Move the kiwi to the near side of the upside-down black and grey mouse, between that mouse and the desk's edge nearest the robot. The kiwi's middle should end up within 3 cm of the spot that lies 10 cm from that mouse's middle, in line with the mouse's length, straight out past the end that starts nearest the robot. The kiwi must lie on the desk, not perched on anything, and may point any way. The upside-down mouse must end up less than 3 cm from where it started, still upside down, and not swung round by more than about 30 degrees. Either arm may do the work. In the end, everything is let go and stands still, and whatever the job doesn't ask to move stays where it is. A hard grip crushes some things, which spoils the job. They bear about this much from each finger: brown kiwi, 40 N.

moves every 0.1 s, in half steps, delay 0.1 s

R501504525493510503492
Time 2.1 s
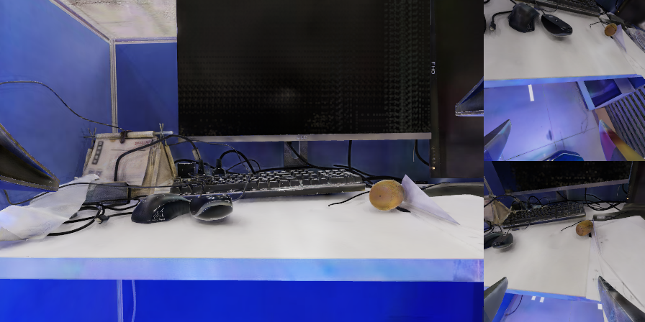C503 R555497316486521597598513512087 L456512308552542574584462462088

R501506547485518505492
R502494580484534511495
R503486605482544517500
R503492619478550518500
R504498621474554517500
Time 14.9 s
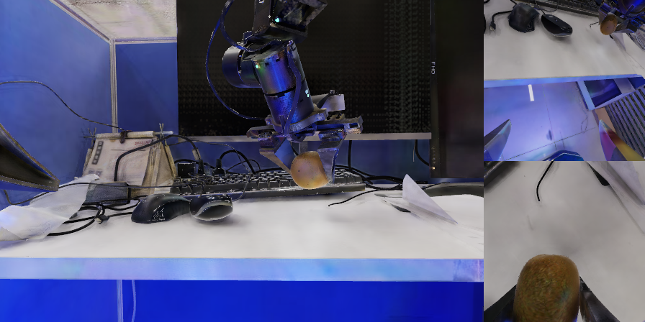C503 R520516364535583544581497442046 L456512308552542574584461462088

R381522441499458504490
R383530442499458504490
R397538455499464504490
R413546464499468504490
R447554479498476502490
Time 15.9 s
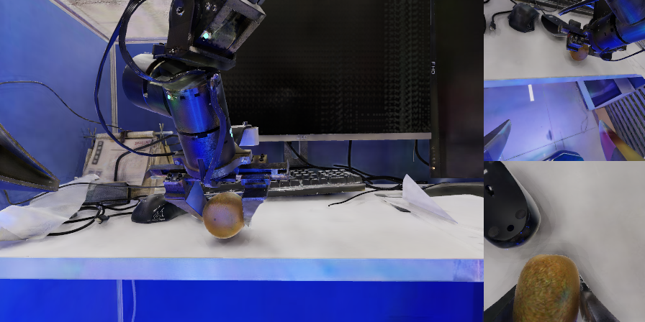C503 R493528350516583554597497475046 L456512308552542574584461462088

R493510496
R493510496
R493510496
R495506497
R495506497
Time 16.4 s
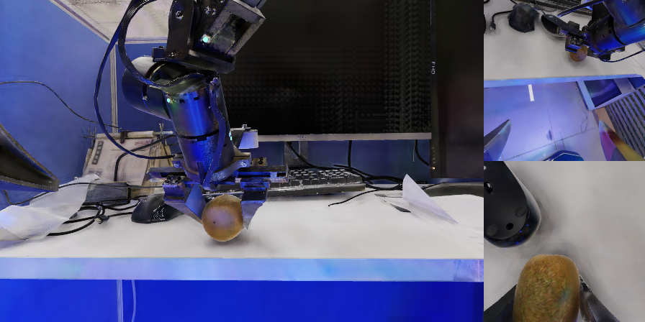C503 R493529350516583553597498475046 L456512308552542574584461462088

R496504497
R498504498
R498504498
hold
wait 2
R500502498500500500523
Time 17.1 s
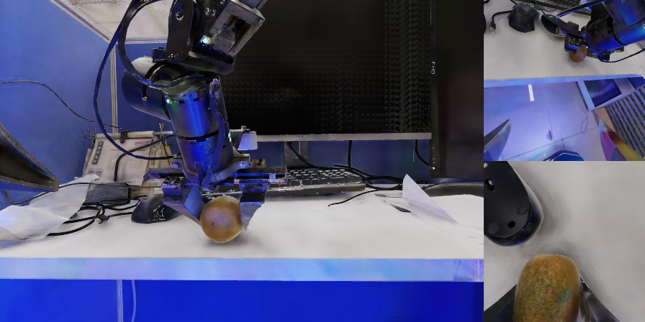C503 R493529350515583553597498476046 L456512308552542574584461462088

R500502498500500500523
R500500500500500500515
hold
hold
hold
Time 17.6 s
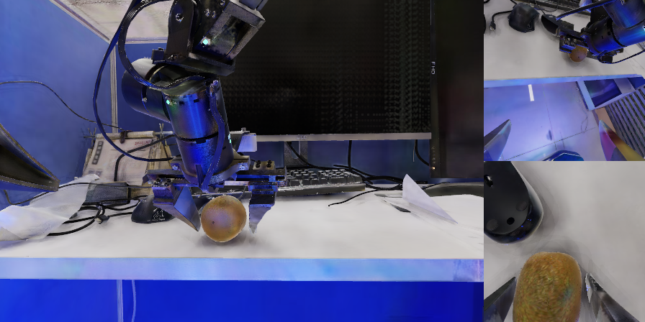C503 R492530349514584553597498476068 L456512308552542574584461462088

R502496502
R498476487
R495456474
R490422457
R488400449
R493404452502502498519
R498418459503502496519
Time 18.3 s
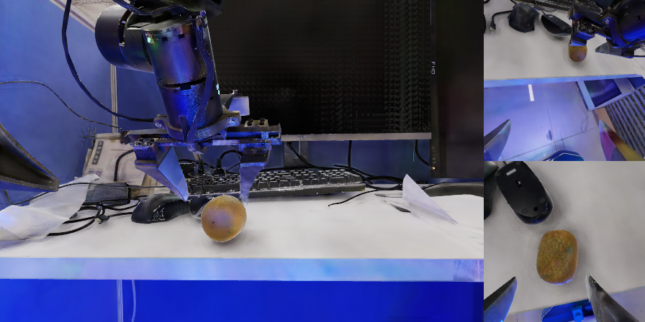C503 R489514340513584553597499478077 L456512308552542574584461462088

R507454477501504496510
R508480491
R508494500
R505494503
R505494503
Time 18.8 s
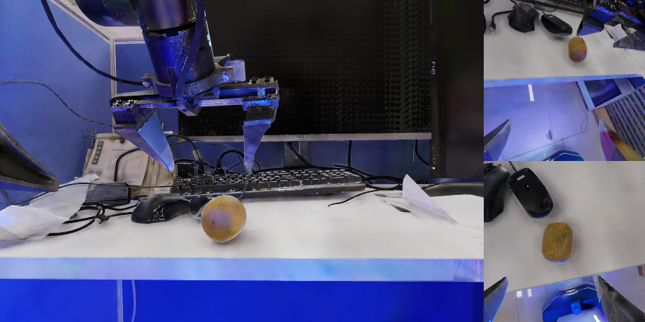C503 R489509337515584552597497477086 L456512308552542574584461462088

R505494503
R504494503
R502494502
R502496500
hold
hold
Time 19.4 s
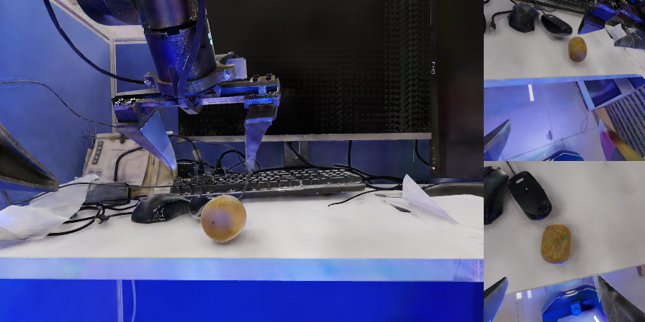C503 R489508337515584553597497476086 L456512308552542574584461462088

hold
hold
hold
hold
hold
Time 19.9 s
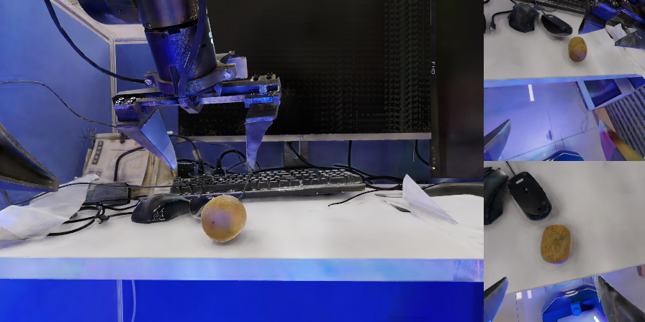C503 R489508337515584553597497476086 L456512308552542574584461462088

hold
hold
hold
hold
hold
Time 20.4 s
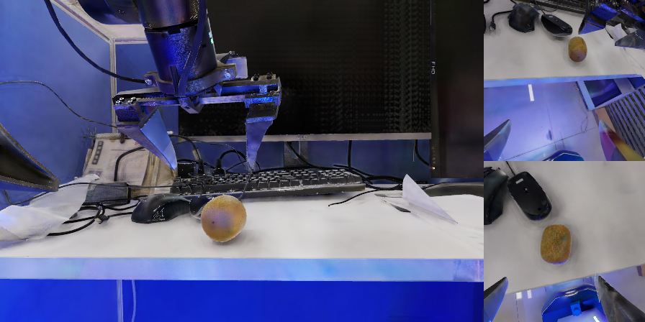C503 R489508337515584553597497476086 L456512308552542574584461462088

hold
hold
hold
hold
hold
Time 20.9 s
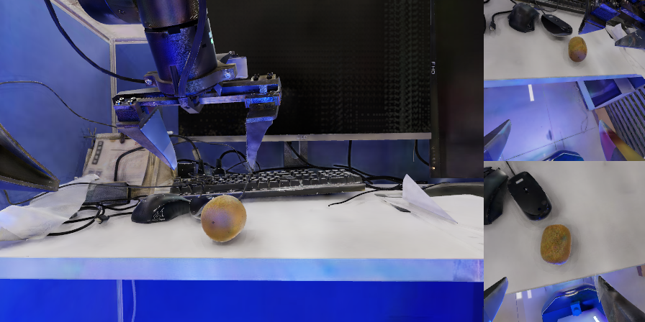C503 R489508337515584553597497476086 L456512308552542574584461462088

done
